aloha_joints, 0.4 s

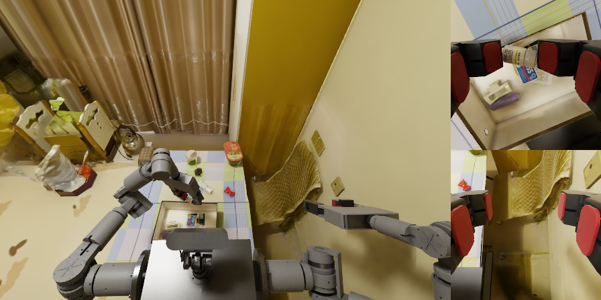R joints 124 47 98 90 -42 93 6, 263 -499 905, 58 1 -81, 0 -100 -1, 106. L joints -162 -104 140 -87 -60 121 -58, 415 96 657, 8 -16 -98, -45 -88 11, 27. Camera -122 -49 1695, 66 -4 -75, -2 -100 3
[-2.829, -1.816, 2.442, -1.523, -1.040, 2.117, -1.019, 0.25, 2.161, 0.821, 1.716, 1.573, -0.735, 1.629, 0.106, 1.00]

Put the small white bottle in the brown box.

[-2.682, -1.777, 2.578, -1.803, -1.187, 2.239, -1.518, 0.16, 2.161, 0.821, 1.716, 1.573, -0.735, 1.629, 0.106, 1.00]
